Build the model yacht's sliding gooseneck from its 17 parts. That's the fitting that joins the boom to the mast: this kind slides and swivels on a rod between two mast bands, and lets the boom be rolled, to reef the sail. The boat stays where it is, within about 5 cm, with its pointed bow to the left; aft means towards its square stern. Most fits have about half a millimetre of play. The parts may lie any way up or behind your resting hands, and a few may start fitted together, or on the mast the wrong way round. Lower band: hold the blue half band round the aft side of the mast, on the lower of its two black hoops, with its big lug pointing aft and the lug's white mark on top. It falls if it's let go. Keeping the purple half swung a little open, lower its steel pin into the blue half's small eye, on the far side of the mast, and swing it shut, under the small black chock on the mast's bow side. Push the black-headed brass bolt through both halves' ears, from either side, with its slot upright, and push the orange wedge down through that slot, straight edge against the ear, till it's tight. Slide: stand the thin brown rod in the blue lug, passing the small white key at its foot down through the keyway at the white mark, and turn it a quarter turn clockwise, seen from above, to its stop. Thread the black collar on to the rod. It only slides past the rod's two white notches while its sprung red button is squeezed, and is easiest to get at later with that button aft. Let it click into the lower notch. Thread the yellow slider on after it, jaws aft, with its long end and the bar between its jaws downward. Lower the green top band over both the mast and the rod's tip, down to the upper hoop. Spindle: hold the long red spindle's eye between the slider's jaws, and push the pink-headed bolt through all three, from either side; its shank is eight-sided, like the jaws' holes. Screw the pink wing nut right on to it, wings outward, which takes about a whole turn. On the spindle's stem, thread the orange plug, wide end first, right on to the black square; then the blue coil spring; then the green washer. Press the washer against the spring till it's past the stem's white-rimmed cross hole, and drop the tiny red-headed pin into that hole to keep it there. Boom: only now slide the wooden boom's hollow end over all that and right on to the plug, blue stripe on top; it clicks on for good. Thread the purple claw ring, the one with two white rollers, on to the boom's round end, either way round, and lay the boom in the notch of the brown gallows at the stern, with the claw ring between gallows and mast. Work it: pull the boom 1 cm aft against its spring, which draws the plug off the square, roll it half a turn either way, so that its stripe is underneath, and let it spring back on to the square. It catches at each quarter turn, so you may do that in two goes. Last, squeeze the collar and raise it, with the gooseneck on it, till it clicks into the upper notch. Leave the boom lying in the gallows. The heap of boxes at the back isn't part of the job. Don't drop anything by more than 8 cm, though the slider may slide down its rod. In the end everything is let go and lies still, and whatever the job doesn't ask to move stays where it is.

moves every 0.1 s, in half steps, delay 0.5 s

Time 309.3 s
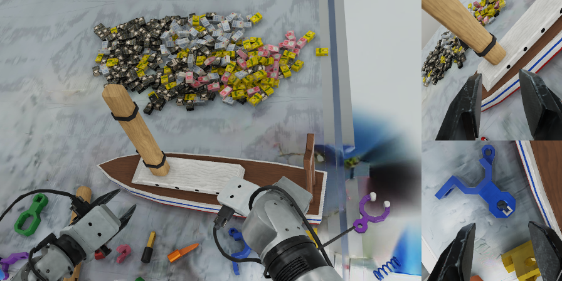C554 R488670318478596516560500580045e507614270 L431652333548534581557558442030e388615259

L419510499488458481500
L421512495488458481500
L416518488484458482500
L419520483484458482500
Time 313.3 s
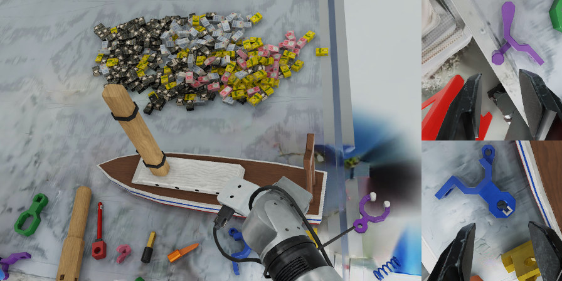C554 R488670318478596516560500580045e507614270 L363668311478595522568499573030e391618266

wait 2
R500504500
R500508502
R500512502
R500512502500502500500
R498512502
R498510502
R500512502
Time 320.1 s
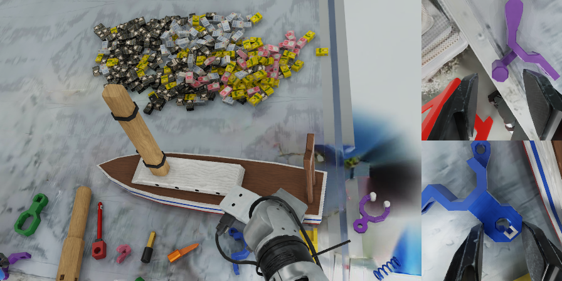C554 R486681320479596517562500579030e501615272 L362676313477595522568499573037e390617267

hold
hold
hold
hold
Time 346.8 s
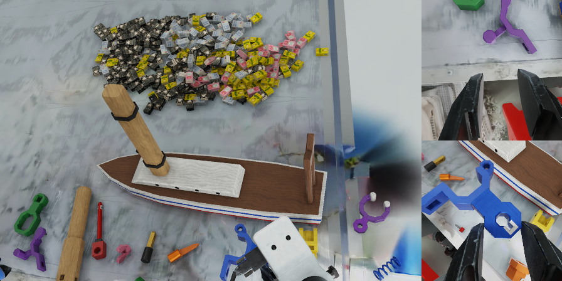C554 R491646301461566564586502550030e502612227 L370668312508589544596504473027e375599255

R493432479500498504490 L502494498518484498500
R465460510501496510490 L500494498518484500500
R446482555510502513490 L498496500518484500500
R448512569504500504490e535544593 L498498498518484500500
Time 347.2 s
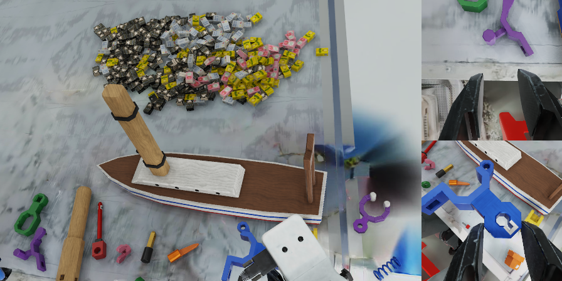C554 R493635297459564565586504550030e505608224 L371667311506585552598505481027e376600250

R469528528492500499490e523520562 L496496500512490501500
R477538527490502497490 L496498498512490501500
R477540541492504497490 L496500496514488502500
R467542560496502496490 L495504495516484500500
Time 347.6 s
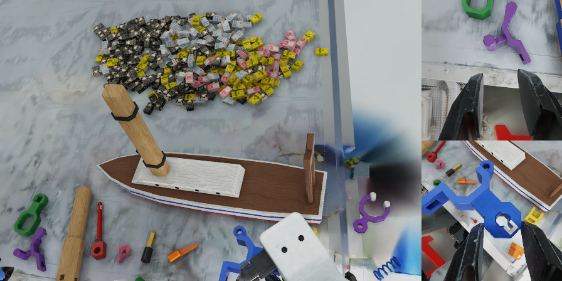C554 R492628296458564564585504552030e521593223 L372667311502580561599505491027e379602246

R482538532492502497490 L493502495510488503500
R484538534491502495490 L495504495510488501500
R484534550495502493490 L498506496512486501500
R474536570499502494490 L500508496516484500500
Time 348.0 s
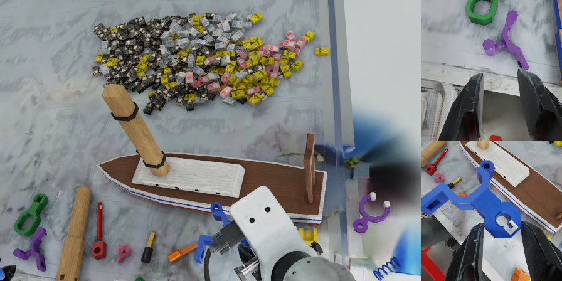C554 R484631305456564563584504554030e524599236 L373667312498574567600504498027e382605244

R489532544497504494490 L498506496510490501500
R491530545497504494490 L498506496510490501500
R487526558499504494490 L498506496512488501500
R477528575499504494490 L500508496514484500500
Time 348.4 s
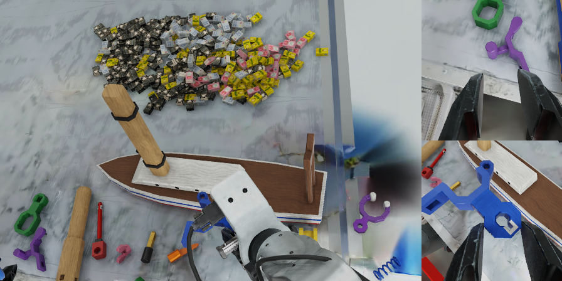C554 R478637312456566561584506554030e522606248 L373668312493569572600504506027e385608242

R490522552499504494490 L497506494510490501500
R490520554500504496490 L498506496510490501500
R488518566502504496490 L498508496512488501500
R481518579504504496490 L500508496514486498500
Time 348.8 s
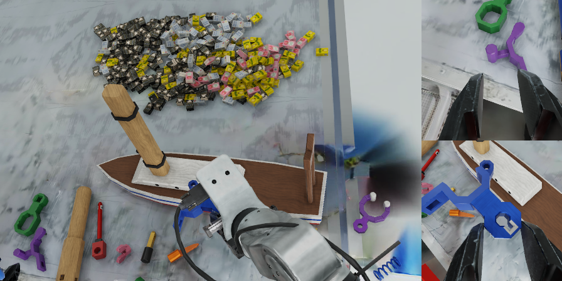C554 R473642321457568559584505555030e518611258 L373669313488563577599502514027e389611241

R489514560 L497506492508490501500
R496512551 L497504494508492501500
R493506547502504498490 L497504494508492501500
R492500549 L497504494508492501500
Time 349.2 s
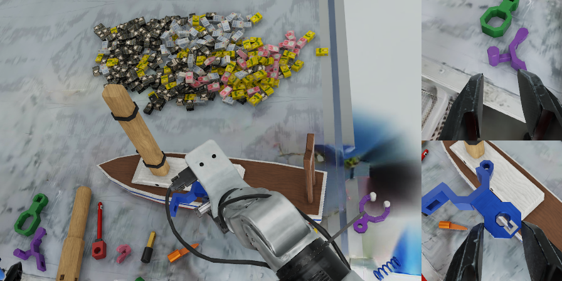C554 R469647330460571558584503555030e512612267 L373670313482557580598501521027e392614241

R493498543 L497502492506492501500
R498498538 L497502492504494500500
R498494534506502501490 L497502494
R498490530506502501490 L497502494502496500500
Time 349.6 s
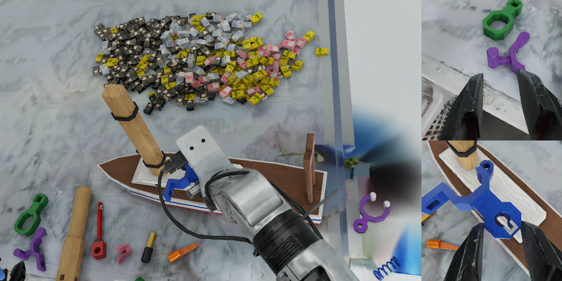C554 R466652338462573557584502554030e507611275 L373671314478552583596499527027e396616242

R497488529506502501490 L499502494e514506498
R497488527506502501490 L499502492502496500500
R497486529506502501490 L499502492
R497486527506502501490 L499504492500498502500
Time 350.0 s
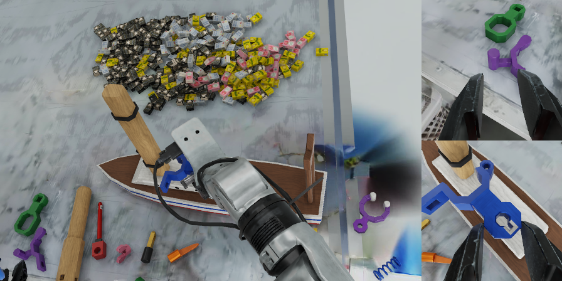C554 R464654343463574556584502554030e503610280 L373671314475549584595497530027e398618243

R497486527506502501490 L501504492
R499484522506502501490 L501504492
R500484520506500501490 L499502494
R500482518506500501490 L501502494
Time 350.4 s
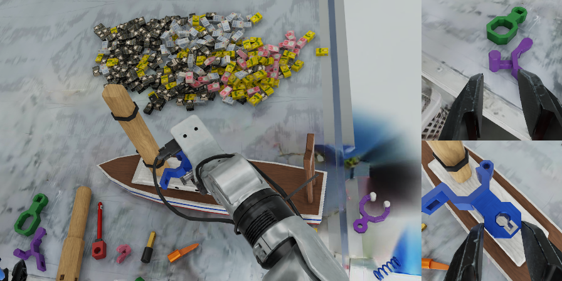C554 R463655345463574556584501554030e501610282 L373671314473547584595497532027e399619243

R500482516506500501490 L501502494
R500480518508502501490 L501502492
R500480518508502501490 L501502492
R500480516506502501490 L501502492
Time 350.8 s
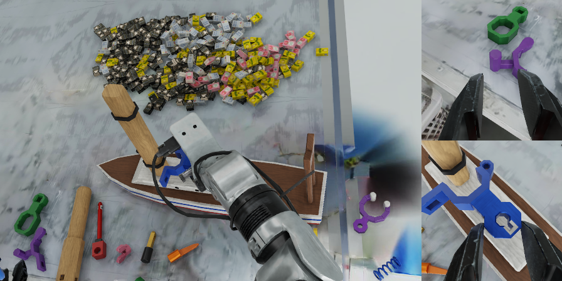C554 R463656346464574556585501553030e500609283 L373671314472547584594497533027e400619243

R500480516506502503490 L501502492
R498480516506500503490 L501502492
R498480516506500503490 L501502492
R500480516506502503490 L501502492
R500480518508502503490 L501500494
R500480518508502503490
R500480516506502503490
R500482516506502501490
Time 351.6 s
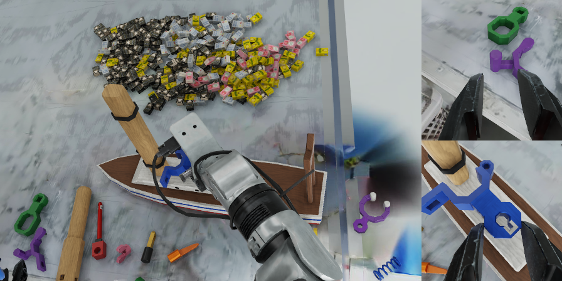C554 R463656346464575556584501554030e500609283 L373671314472547584594497533027e400619243

R500482516506502501490
R500482516506502501490
R502482516506502501490
R502482516506502501490
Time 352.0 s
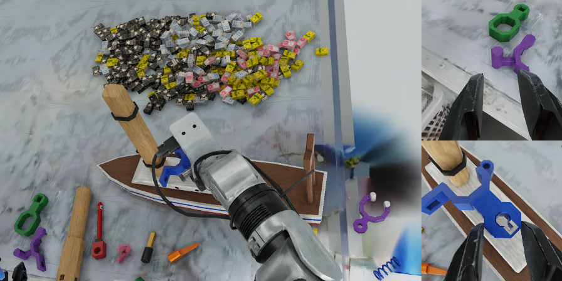C554 R463655347463574556584501554030e500609283 L373672313472547584594497533027e400619243

R502482516506502501490
R502482516506502501490
R502482514506500503490
R499484512
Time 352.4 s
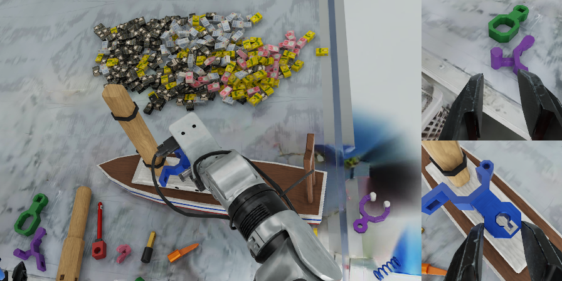C554 R463655347463574556584501554030e500609283 L373671313472547584594497533027e400619243

R499486510
R497488508
R497490508
R497490508
R499490508 L498502504
R499490508 L495504507502500498500
R499490508 L493506509
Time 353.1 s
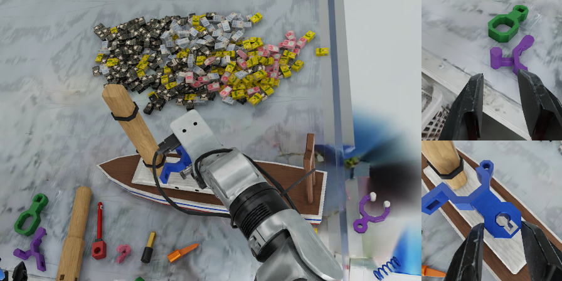C554 R463655347464573557585500553030e500609283 L373671313472547584594497533027e400619243

R499490508 L489506507
R499490508 L487504508
R499490506 L487504508
R499492506 L487504508
R499492506 L487504508
R499492506 L487502508
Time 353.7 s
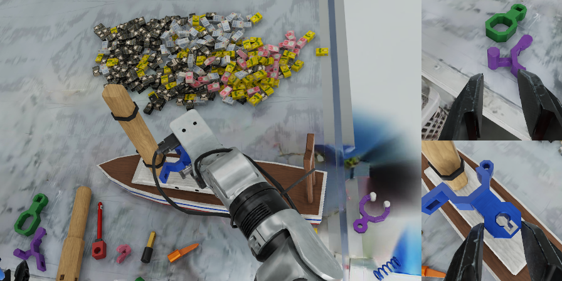C554 R463654348463573557584501554030e500609283 L373672315473547584595496532027e400619244

R499492506 L487502508
R499492506 L489502507
R499492506 L489504509
R499492506 L489504509500498498500
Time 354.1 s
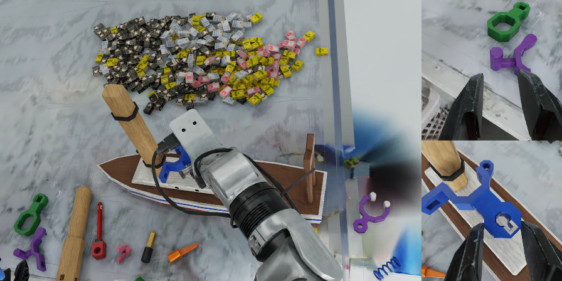C554 R463654348463573557584500554030e500609283 L372673315473547584595497532027e400620246

R499492506 L487504510
R499494506 L487502508
R500496504 L489506507
L489506509
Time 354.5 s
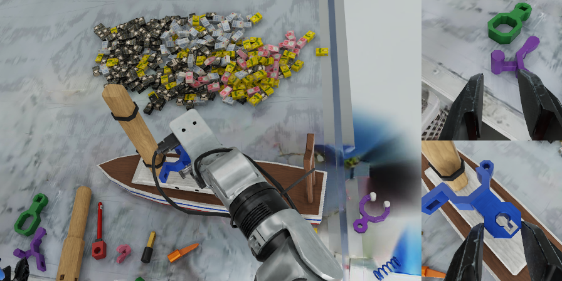C554 R463654348463573557584500554030e500609283 L371674317473547584595497532027e399620248

L489504509
L489502509
L489502509
L489502509
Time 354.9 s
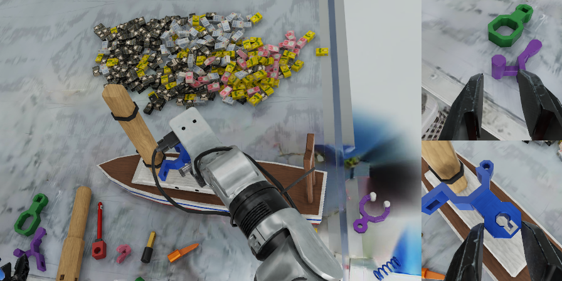C554 R463653348463572558585500553030e500609283 L371675319474547584595496532027e399621250

L489502509
L489502511
L489504511
L489502509
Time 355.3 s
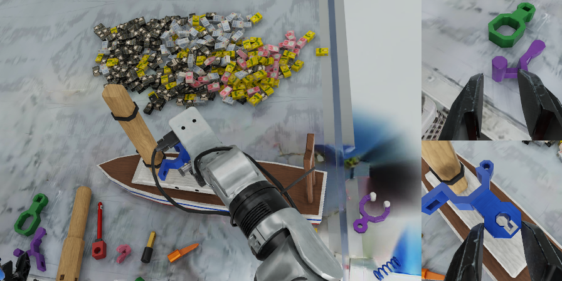C554 R463653348463572558584500554030e500609283 L370676320474548584595496532027e399621252

L491502505
L493498505
L492496503
L492496503
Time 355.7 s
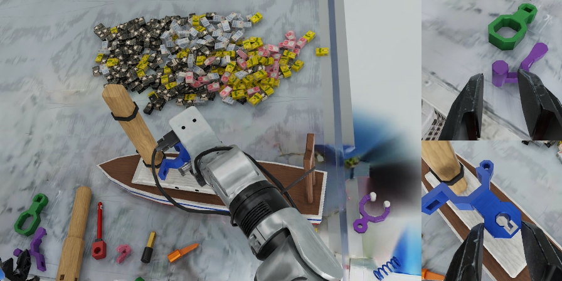C554 R463653349463572558584500554030e500609283 L370677322474548584595495532027e399622254

L495496505
L494496503
L495496505
L495496505
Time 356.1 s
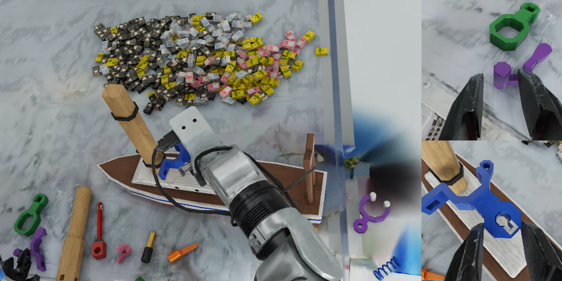C554 R463653349463572558585500553030e500609283 L369677322473548583594495533027e399622256

L495496505
L495496505
L495496505
L494498503
L494498501
L494498501
L496496502
L496498502
L496498502
L496498500
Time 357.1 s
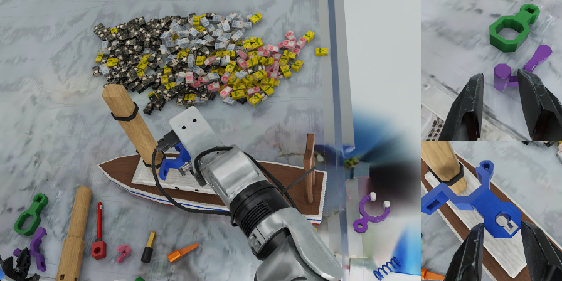C554 R463653349463572558585500553030e500609283 L369677322473548584594496533027e399622256

L496498500
L496498502
L496498500
L496498500
L496496502
L496498502
L496498502
L496498500500500502472
L496498500500500502472
L496498500500500502485
L496498500500500502487
L496498500500500502487
L496498500500500502487
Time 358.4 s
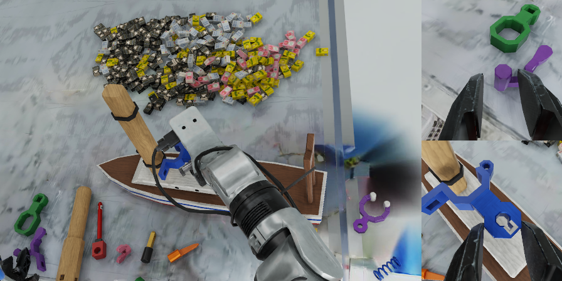C554 R463653349463572558585500553030e500609283 L369677323473548584594496533022e399622256

hold
hold
hold
hold
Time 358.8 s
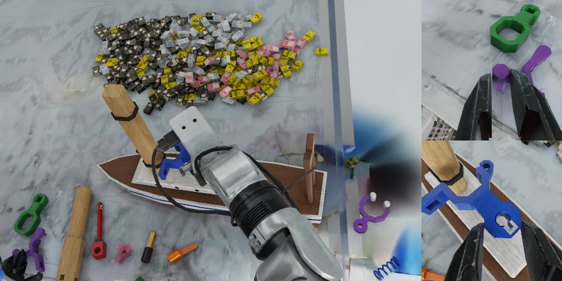C554 R463653349463572558585500553030e500609283 L369677323473548584594496533013e399622256

R496494502502502500490 L502478504
R493490505504502502490 L507458507500502500490
R492490503 L528446533504514498490
R494494501 L547450555505522495490
R496498498 L547462553504522496490
L550466550504522496490
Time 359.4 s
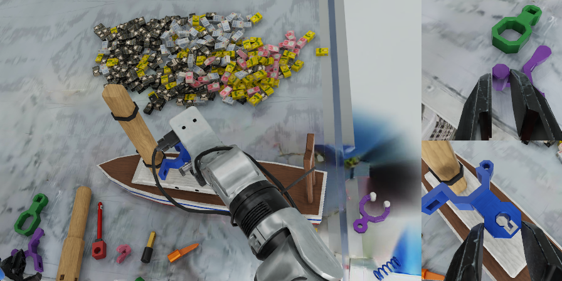C554 R463653349463572558585500553030e500609283 L368677322472548584594497533014e398622256

L553464554504524496490
L555462558504526496490
L557464560504528496490
L559466559504528496490
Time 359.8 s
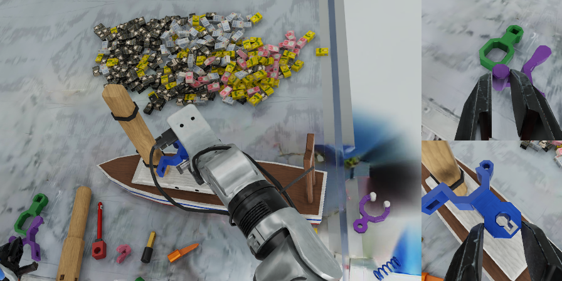C554 R462652349463571560585500553030e500609283 L372669327479547586597497525014e396620252

L559468555502528496490
L559468555502530498490
L561468555502530498490
L558472552502528498490
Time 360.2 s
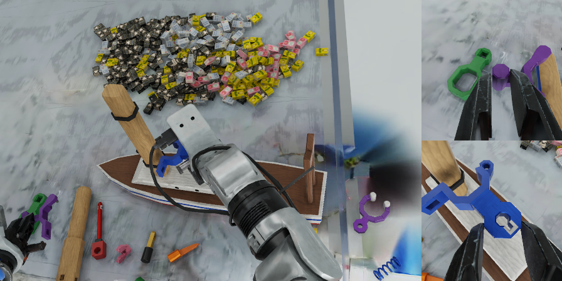C554 R462652349463571560585500553030e500609283 L380663336492545589599496511014e393619255

L556478546500528498490
L560478547500532500490
L551480542500528500490
L555482542498530502490
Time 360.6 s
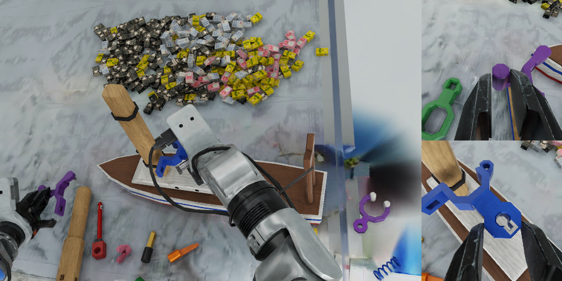C554 R462652349463571560585500553030e500609283 L389658347508544590600496493014e392618262

L559482543498532502490
L551484536500528502490
L552486532498528504490
L558482533500532504490
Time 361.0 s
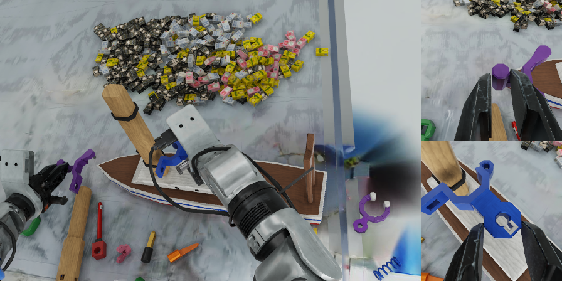C554 R462652349462571560585500553030e500609283 L399653355524543587597495476014e391617271

L548480529500526504490
L545488521498526504490
L548488516498526504490
L549484520500526504490
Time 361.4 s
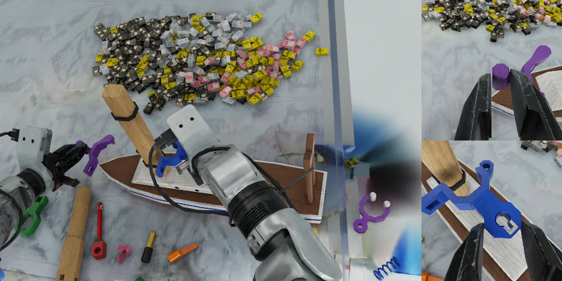C554 R462652349462571560585500553030e500609283 L409651362539544581591496459014e393615280

L538488512500518502490
L533488508500514500490
L531484508502514500490
L533482510502514500490
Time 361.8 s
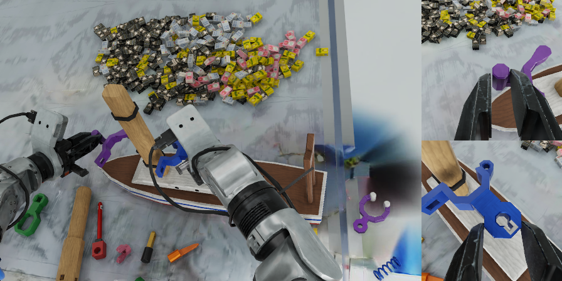C554 R462652349462571560585500553030e500609283 L417649366550546573583498445014e395612287

L529482509502512500490
L527484507502510500490
L523484509502510500490
L523484509502508500490
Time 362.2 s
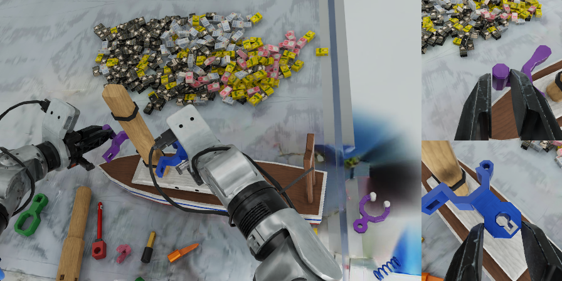C554 R462652349463571560585500553030e500609283 L422648367556548567577500436014e397610291

L521482510502508500490
L523482507504508498490
L521482510504506498490
L515484508
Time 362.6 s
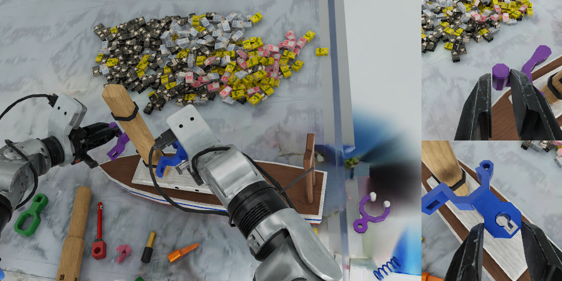C554 R462652349463571560585500553030e500609283 L425648367559550563572501431014e398609293

L513482511
L511480511
L511480509
L513482509
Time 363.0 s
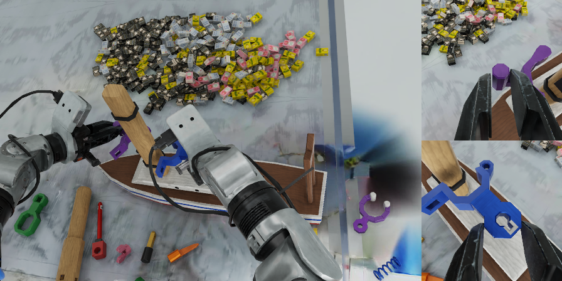C554 R462652349463571560585500553030e500609283 L427648367561551560570501428014e399609295

L511482509
L511482509
L511482509
L511482509
L511482509
L511482509
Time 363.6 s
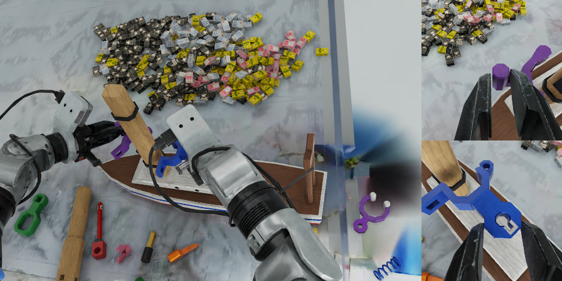C554 R462652349463571560585500553030e500609283 L427648367562551560569501428014e399609295

L511482509
L511482509
L511482509
L511482509
L511482509
L511482509
L511482509
L511482509
L511482509
L509486507
L507488505
L504492504
L502494504
L502496504
L502494504
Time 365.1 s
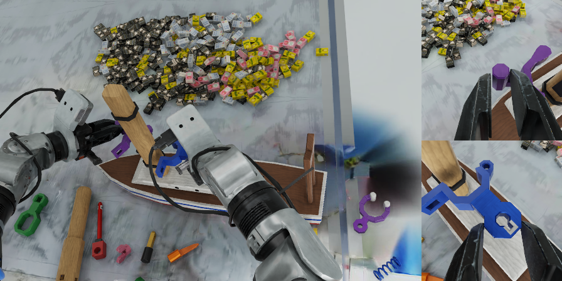C554 R462652349463571560585500553030e500609283 L428647368562550560569502428014e399608295

L502496502
L500496502
R496502500 L504498496
R492504501 L505500491
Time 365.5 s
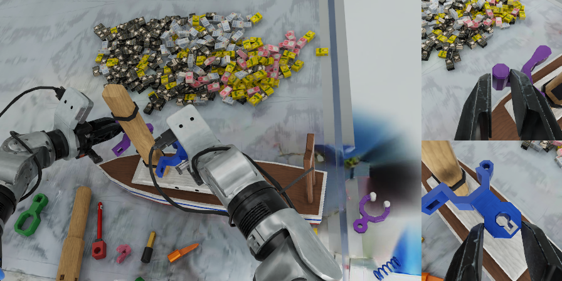C554 R462652349463571560585500553030e500609283 L428646368562550560569502427014e400608295

R492504501 L507500489
R496504502 L504496496
R496502504 L502496496
R495502505 L502498496
R495502505 L501500492
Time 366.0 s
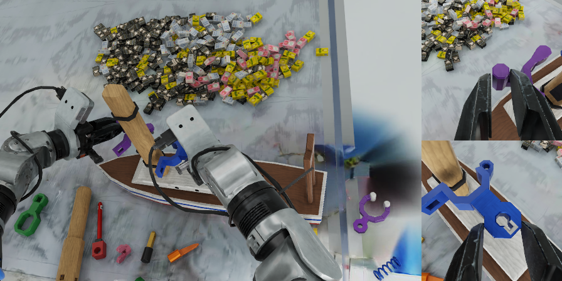C554 R461652349462571560585500553030e500609283 L429647368563550560568502427014e400609295

R493500505 L503500492
R495498507 L501498494
R497498506
R499498506 L498496502
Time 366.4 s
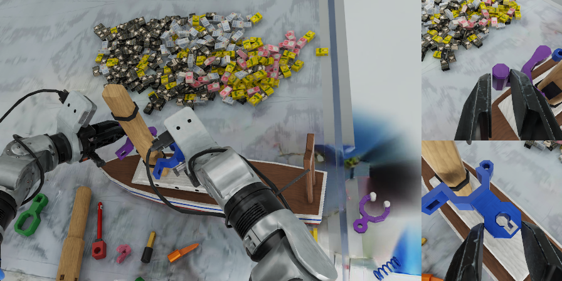C554 R460653349462571559585501553030e499609283 L430647366563550560568502427014e399610293

R500498504 L496498502
R498496504 L496498502
R498496504 L496498502
R498496504 L496498502
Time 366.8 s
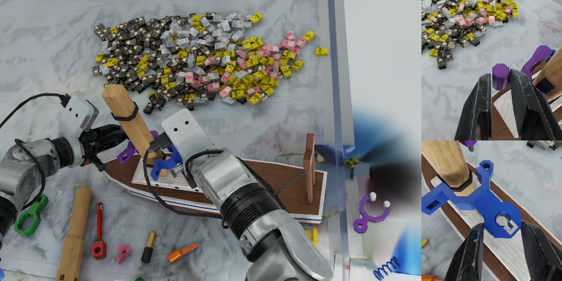C554 R459654349462571559585501553030e498609284 L431647365563550560568502427014e398611292

R498496504 L496498502
R498496504 L496498502
R498496504 L496498502
R498496504
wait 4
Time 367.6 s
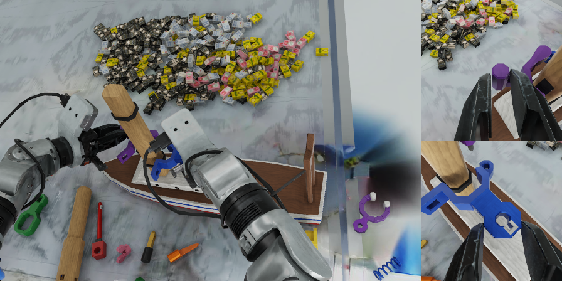C554 R459654349462571559585501553030e498609284 L431647365563549560568501427014e398611292

R496500500
R492500503502500500490
R492500503
R494500503
R492500503
R492502503
R492504503
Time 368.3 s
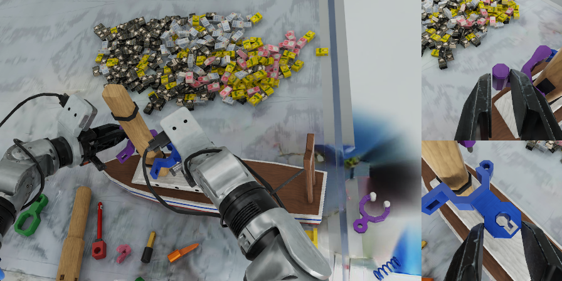C554 R459653349463571560585500553030e498609284 L431647365563549560569501427014e398611292

R494502501
R490500503
R490500503
R491502505
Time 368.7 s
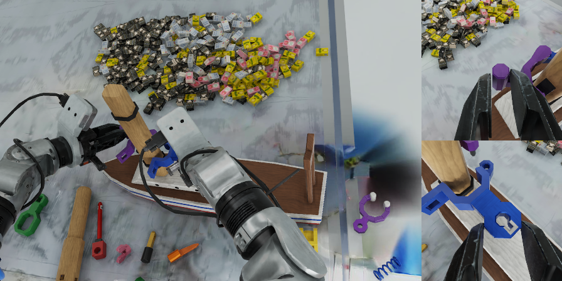C554 R458653350463570561585499553030e496609284 L431647365563549560569501427014e398611292

R493500505
R496504504
R494506503
R496508502
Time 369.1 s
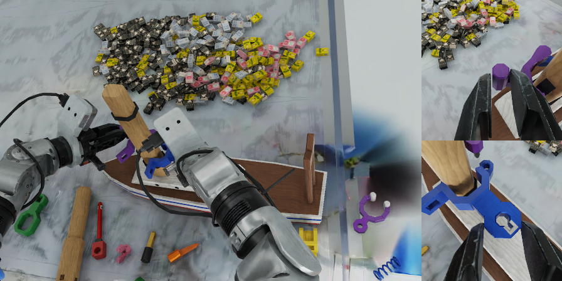C554 R456654350463571560585500553030e495609285 L431647365563549560569501427014e398611292

R496508504
R495506505
R495506505
R498504502
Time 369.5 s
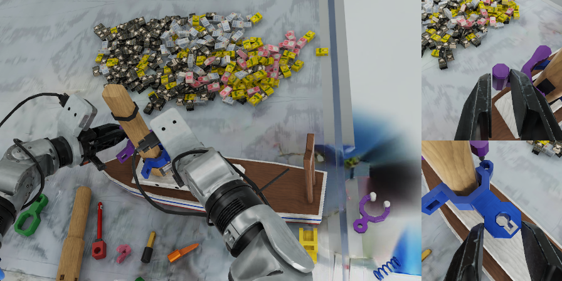C554 R455654351463571560585500553030e494609286 L431647365563549560569501427014e398611292

R500500500500500500490
R500500500
hold
hold
